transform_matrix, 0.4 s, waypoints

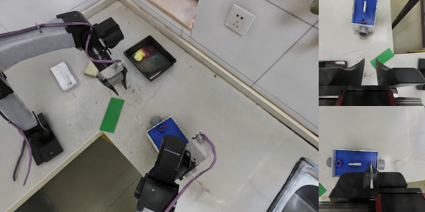R 393 -119 120, 71 -2 -70, -2 -100 1, 2. L 356 207 166, 4 -74 -68, -100 -5 0, 35. Camera 284 -114 725, 24 30 -92, 79 -61 0
right matrix: 0.702 -0.016 0.712 0.393 -0.004 -1.000 -0.018 -0.119 0.712 0.010 -0.702 0.120; gripper: 0.002
left matrix: 0.032 -0.999 0.038 0.356 -0.675 -0.050 -0.736 0.207 0.737 -0.002 -0.675 0.166; gripper: 0.035

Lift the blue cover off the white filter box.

right matrix: 0.659 0.362 0.659 0.389 0.257 -0.932 0.254 -0.122 0.706 0.002 -0.708 0.119; gripper: 0.000
left matrix: 0.032 -0.999 0.037 0.356 -0.674 -0.049 -0.737 0.207 0.738 -0.001 -0.675 0.166
